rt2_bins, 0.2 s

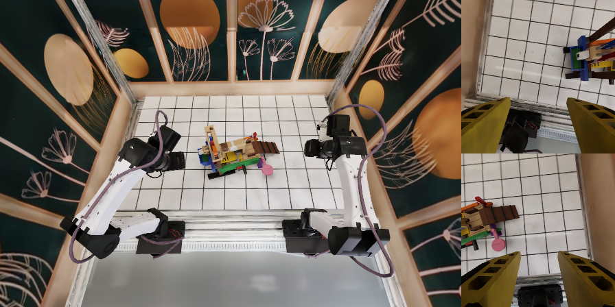R 246 -325 237, 48 -5 -88, -10 -100 0, 52. L 191 242 248, 40 8 -91, 16 -99 -2, 77. Camera -182 3 951, 51 1 -86, -1 -100 -1

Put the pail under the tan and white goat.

0 128 128 128 128 128 128 112 146 155 123 130 123 126 41
